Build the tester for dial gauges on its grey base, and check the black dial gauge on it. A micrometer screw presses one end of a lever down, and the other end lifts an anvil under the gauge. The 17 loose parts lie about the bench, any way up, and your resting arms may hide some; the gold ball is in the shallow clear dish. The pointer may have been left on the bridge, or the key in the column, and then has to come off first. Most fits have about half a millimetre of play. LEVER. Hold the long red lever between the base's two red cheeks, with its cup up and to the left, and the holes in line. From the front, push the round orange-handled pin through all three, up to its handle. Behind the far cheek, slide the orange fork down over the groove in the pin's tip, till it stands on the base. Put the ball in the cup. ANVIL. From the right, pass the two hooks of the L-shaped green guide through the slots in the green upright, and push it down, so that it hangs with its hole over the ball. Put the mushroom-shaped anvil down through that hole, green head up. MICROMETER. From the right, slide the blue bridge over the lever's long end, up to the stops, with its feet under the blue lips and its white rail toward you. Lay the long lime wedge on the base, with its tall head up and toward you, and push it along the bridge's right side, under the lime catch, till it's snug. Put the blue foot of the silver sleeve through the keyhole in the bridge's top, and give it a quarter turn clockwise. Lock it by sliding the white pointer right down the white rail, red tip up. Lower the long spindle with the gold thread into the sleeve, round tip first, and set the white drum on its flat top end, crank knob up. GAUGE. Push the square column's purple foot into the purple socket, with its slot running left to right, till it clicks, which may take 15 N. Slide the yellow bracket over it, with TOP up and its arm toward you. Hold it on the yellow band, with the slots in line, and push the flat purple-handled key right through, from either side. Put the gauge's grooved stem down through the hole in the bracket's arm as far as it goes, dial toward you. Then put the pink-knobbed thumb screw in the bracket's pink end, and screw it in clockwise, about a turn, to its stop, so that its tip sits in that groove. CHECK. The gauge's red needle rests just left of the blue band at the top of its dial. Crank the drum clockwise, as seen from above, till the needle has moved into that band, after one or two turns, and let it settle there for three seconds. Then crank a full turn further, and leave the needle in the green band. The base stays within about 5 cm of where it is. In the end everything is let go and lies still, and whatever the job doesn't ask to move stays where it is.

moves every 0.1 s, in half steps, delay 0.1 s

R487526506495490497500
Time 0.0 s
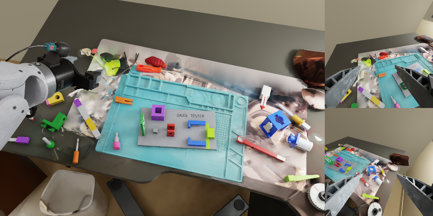C562 R617632302481558579597500524082e610597176 L454635354534560572589502455082e390612243

R473554510491480493500
R471558510489478493500
R471558510489478493500
R469562512489476493500
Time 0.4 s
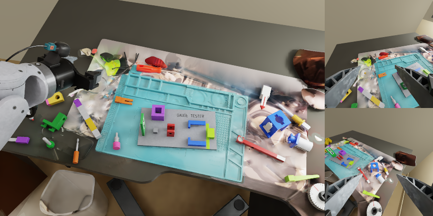C562 R612641304473563573593496538082e614595181 L454635354534560572589502455082e390612243

R471558510489480495500
R471558512489480493478
R467564513489476491478
R469556510489478493487
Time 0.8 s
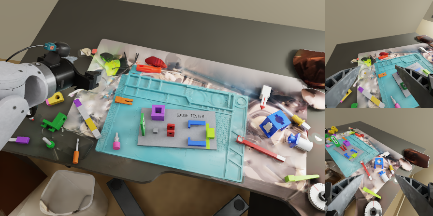C562 R606653306466570563585495552062e618593190 L454635354534560572589502455082e390612243

R471556510489478493486
R469564512489476493487
R471558510489478493492
R469558510489478493500
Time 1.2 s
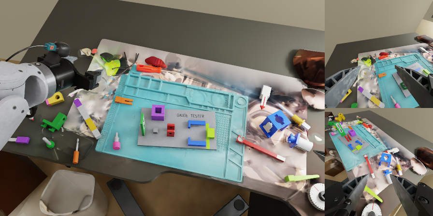C562 R601665308461575553576495564048e623592201 L454635354534560572589502455082e390612243

R467562513489476493500
R471558508489478493500
R471558510489478493500
R471558510491478493500
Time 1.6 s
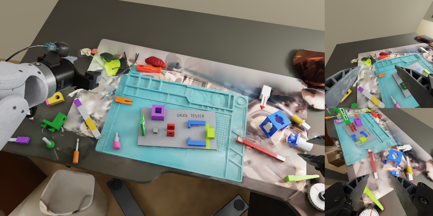C562 R596675311457580541566496575048e625591213 L454635354534560572589502455082e390612243

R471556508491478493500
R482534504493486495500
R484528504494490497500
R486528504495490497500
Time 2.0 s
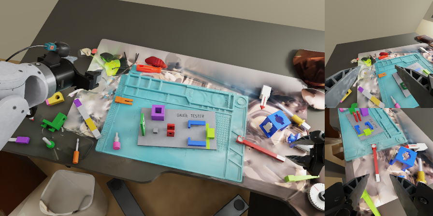C562 R592683312456584533557498582048e625591224 L454635354534560572589502455082e390612243

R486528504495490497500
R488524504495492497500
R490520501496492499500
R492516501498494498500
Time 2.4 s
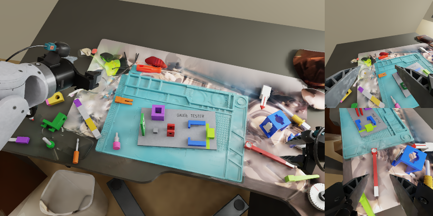C562 R589688313456585528552499586048e625592229 L454635354534560572589502455082e390612243

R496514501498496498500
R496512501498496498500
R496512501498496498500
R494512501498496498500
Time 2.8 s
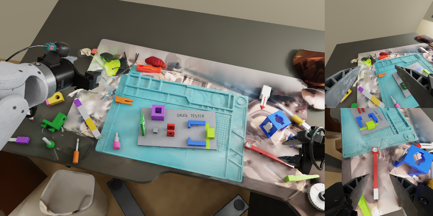C562 R588690313456586526549499587048e624592232 L454635354534560572589502455082e390612243

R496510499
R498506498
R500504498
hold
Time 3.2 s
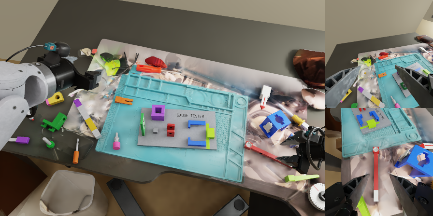C562 R588691313456586525548500587048e624593233 L454635354534560572589502455082e390612243

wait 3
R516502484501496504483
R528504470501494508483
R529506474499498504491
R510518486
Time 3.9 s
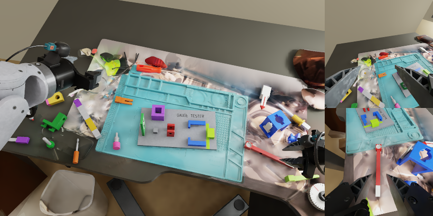C562 R591692309453585524546501589032e624593232 L454635354534560572589502455082e390612243

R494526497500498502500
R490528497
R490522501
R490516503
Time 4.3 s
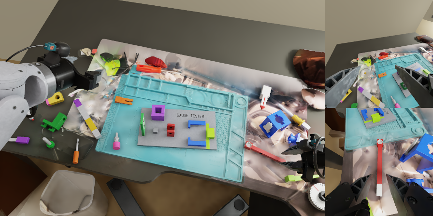C562 R590696309452584523545501589032e624594233 L454635354534560572589502455082e390612243

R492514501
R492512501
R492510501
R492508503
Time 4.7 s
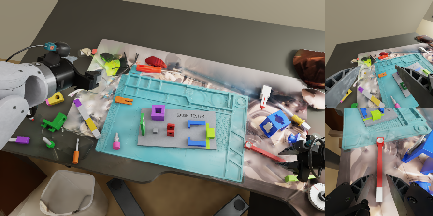C562 R589699310452584523545501589032e623595235 L454635354534560572589502455082e390612243

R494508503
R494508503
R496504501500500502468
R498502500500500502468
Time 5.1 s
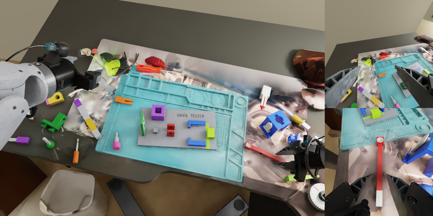C562 R588700310451584523545501589019e623596236 L454635354534560572589502455082e390612243

R500500500500502500481
R500500500500502500488
R500500498500500500488
R500500498500500500488
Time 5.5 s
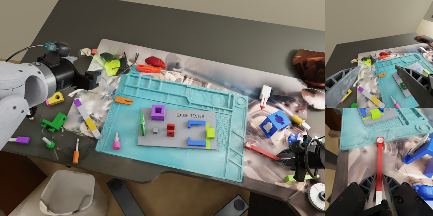C562 R588700310451584524545501589012e623595236 L454635354534560572589502455082e390612243

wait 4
R494476503
R488452504
R464450517502494502490
R441464526505490503490
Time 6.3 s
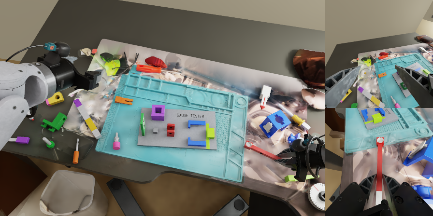C562 R585694310451584523544502590012e623594235 L454635354534560572589502455082e390612243

R433476525505488503490
R431480526503488504490
R429482526502488502490
R427482526502488502490
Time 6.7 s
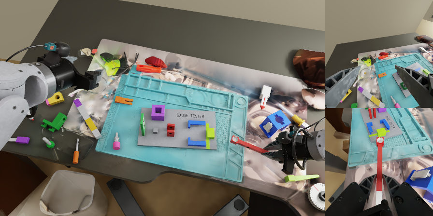C562 R572691314449584520537501593012e622594240 L454635354534560572589502455082e390612243

R425482526502488502490
R425484526502488502490
R427484524502486502490
R427484524502486500490
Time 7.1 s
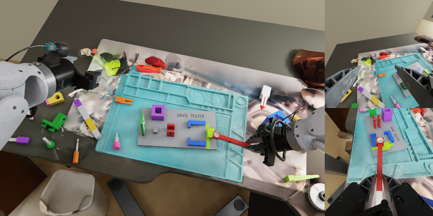C562 R559689318447583516530501595012e619594248 L454635354534560572589502455082e390612243

R425482526502488500490
R427482526502488500490
R429484526502488498490
R427484528502488498490
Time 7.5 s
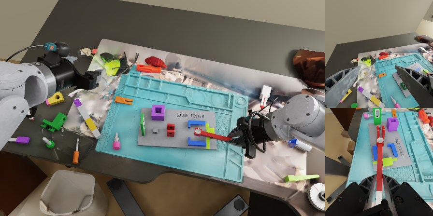C562 R545687323447584512522501597012e614595257 L454635354534560572589502455082e390612243

R427484526502488498490
R427484526501488496490
R429484524501488496490
R435482523502488498490
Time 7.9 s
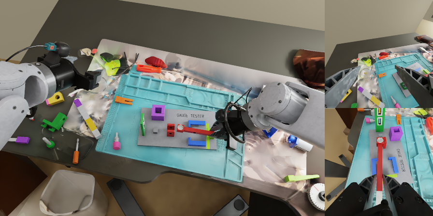C562 R532685327449585508515500599012e608595266 L454635354534560572589502455082e390612243

R456488516500492498490
R464496515500494498490
R465500513500494498490
R467502511
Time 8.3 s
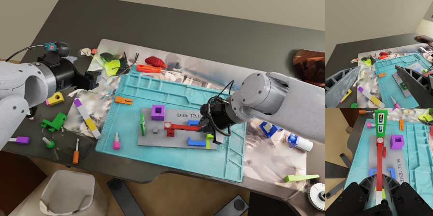C562 R524684329450586505510500600012e602595272 L454635354534560572589502455082e390612243

R473502510502496500490
R479502509
R483500508500498500490
R487500506
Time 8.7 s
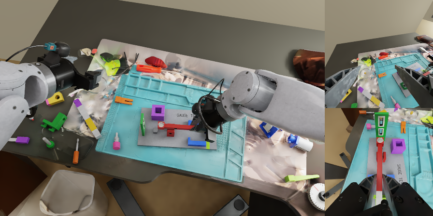C562 R520685331450587504508500600012e598595275 L454635354534560572589502455082e390612243

R487498506500498500490
R487498506
R487498506500498500490
R489500506
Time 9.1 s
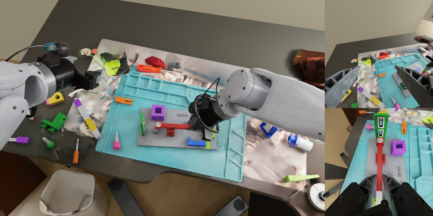C562 R518685331451587503506500600012e597596277 L454635354534560572589502455082e390612243

R492498503
R494498503
R496496503
R496496503
R498496502
R498496502
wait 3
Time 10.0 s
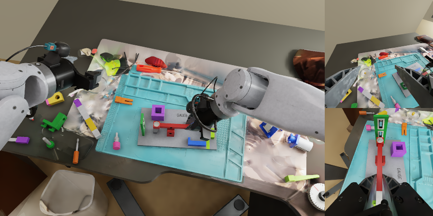C562 R517685332450587503506500600012e596596277 L454635354534560572589502455082e390612243

hold
R500504502
R500508502496500503490
R500512500
R500514500
R500512498
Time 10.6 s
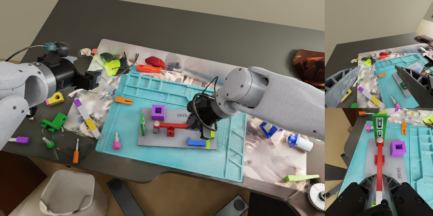C562 R517687332449586502506501600012e595597278 L454635354534560572589502455082e390612243

R500514498
R502514500
R502516498
R502516498
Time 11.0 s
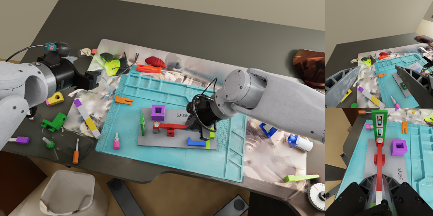C562 R517688332449586502506502600012e594598278 L454635354534560572589502455082e390612243

R502516498
R502516500
R502516500
R502516500
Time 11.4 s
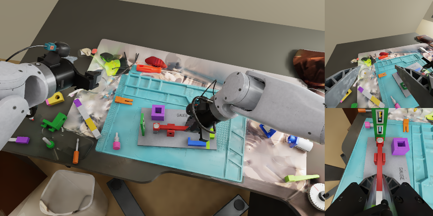C562 R517691332449586502506502600012e594599278 L454635354534560572589502455082e390612243

R502514500
R502510500
R502506500
R502504500
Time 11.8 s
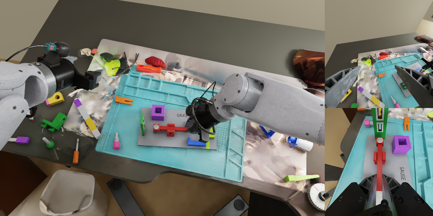C562 R517692332449586502506502600012e593600278 L454635354534560572589502455082e390612243

R502504500
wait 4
R500502500
R502504500498500500490
R502504500
hold
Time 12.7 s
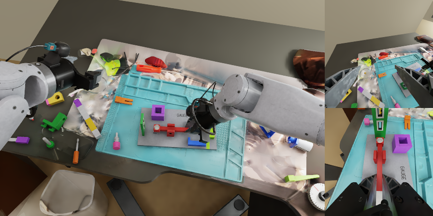C562 R518693332449586501506502600012e593600278 L454635354534560572589502455082e390612243

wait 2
L502502500e500500502
L506506501498502500500e501498506
L512510502496502499500e500496512
L517516504494502497500e500494518
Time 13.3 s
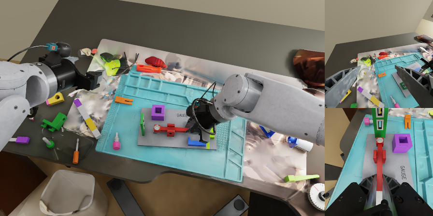C562 R518693332449586501506502600012e593600278 L455636354535561571589501454082e390612245

L521520503492504499500e501492522
L521526505490504499500e500488526
L519528505490504499500e500484528
L513532506488502502500e500482528
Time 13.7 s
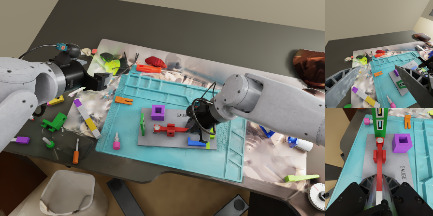C562 R518693332449586501506502600012e593600278 L459641355538565565588497452082e390610249

L507536505486500504500e500478528
L497536505486498504500e500474526
L487538506487496506500e499470522
L475540506485494508500e499468520
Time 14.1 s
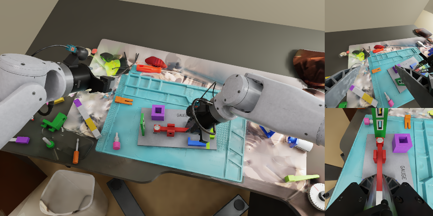C562 R518693332449586501506502600012e593600278 L459649355536573559588494453082e390605254

L464540505485492508500e498468516
L452536505485488508500e497468510
L442536502487486508500e497468505
L432532503487484508500e496468501
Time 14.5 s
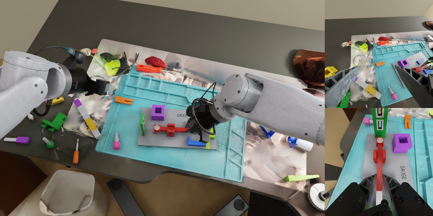C562 R518693332449586501506502600012e593600278 L451657355528580552592494460082e390599257

L427532500487482508500e496470499
L423528498489482508500e495474495
L425524494491482505500e495476491
L426522492491480505500e496480488
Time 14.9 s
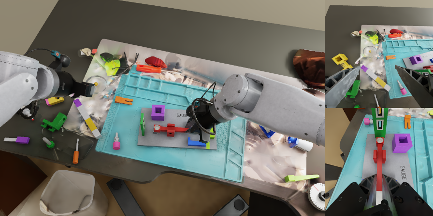C562 R518693332449586501506502600012e593600278 L437664354519586548596494472082e389594256

L432520491491482505500e497484490
L442516492492484503500e497486490
L453514492494486503500e497488490
L463510493496490503500e497492492
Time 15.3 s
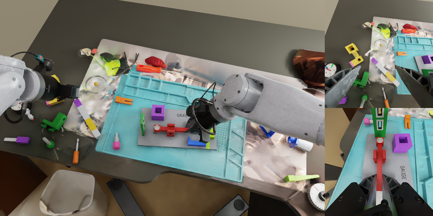C562 R518693332449586501506502600012e593600278 L426667352511589545599496484082e388592254

L477504495e499494494
L490500499e499496496
hold
hold
